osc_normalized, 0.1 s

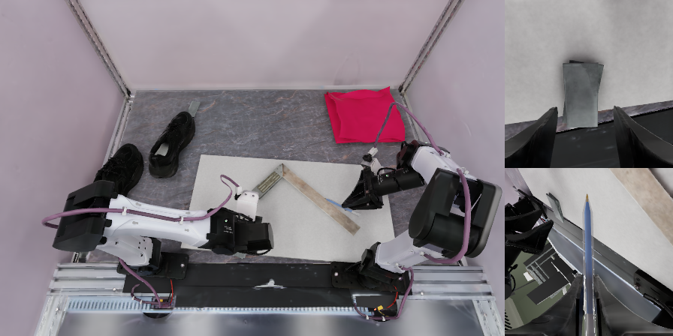R 174 -242 116, -2 77 -64, -22 -63 -75, 9. L 75 48 63, 48 -11 -87, -16 -99 4, 52. Camera -139 -13 851, 49 5 -87, 6 -100 -3

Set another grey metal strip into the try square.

[0.000, 0.000, 0.000, 0.000, 0.000, 0.000, 1.00, 0.001, 0.000, 0.002, 0.000, 0.000, 0.000, -0.29]
